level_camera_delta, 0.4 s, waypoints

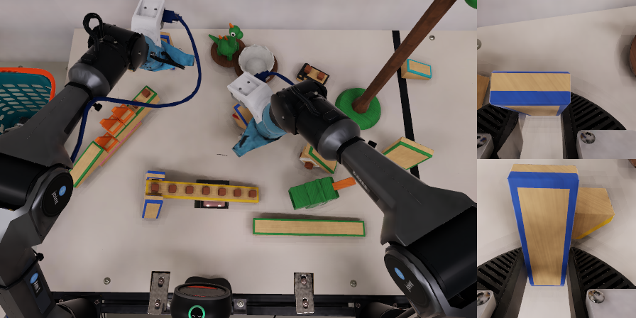R 39 662 254, -19 96 21, 73 0 68, 31. L -164 661 428, 9 87 49, 98 0 -17, 31. Camera 690, 0 96 28, 100 0 0

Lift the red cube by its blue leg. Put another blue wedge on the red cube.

R511377429526457514469 L510409409512552508469
